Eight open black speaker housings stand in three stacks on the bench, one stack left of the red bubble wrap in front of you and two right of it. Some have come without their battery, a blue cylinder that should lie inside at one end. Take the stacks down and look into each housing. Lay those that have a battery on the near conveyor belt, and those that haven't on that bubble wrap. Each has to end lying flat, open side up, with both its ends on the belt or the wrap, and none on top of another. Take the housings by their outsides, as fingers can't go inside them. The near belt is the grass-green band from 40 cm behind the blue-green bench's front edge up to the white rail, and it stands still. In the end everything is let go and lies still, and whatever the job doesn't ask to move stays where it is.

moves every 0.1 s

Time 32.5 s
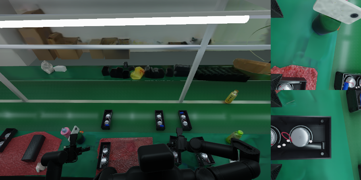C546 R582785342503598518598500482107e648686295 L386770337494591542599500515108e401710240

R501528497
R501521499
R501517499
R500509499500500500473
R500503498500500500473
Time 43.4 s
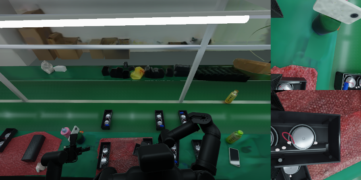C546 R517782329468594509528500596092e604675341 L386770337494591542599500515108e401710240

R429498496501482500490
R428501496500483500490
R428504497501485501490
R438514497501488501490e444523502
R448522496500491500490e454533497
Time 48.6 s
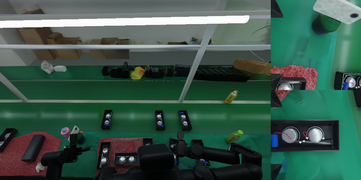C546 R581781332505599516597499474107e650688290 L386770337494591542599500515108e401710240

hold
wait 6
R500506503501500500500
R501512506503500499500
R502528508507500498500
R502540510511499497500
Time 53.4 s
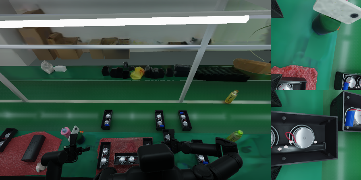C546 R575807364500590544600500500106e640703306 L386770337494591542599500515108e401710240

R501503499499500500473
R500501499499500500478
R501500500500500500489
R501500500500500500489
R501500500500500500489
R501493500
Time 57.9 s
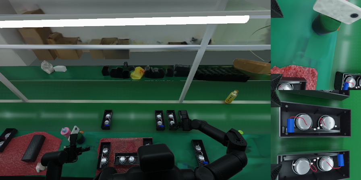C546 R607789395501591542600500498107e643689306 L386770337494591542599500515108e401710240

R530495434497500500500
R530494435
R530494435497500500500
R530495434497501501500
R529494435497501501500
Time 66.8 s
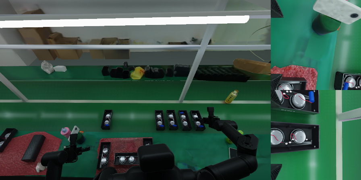C546 R661779412502579562600500497107e646682301 L386770337494591542599500515108e401710240

done
